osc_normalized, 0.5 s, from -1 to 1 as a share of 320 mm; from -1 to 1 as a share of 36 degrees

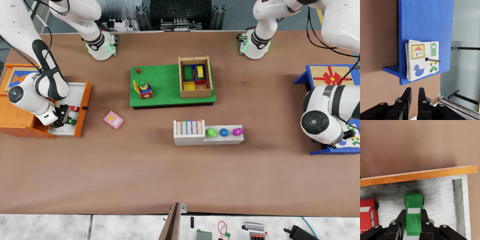R 519 -641 52, 0 0 -100, 99 -15 -1, 26. L 684 677 293, -2 73 -68, -3 68 73, 15. Camera 853 32 1049, -32 -1 -95, 0 100 -1

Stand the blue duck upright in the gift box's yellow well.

[-0.075, 0.173, 0.377, 0.007, -0.009, 0.219, 1.00, -0.094, -0.450, 0.062, -0.378, -0.394, 0.883, -0.26]
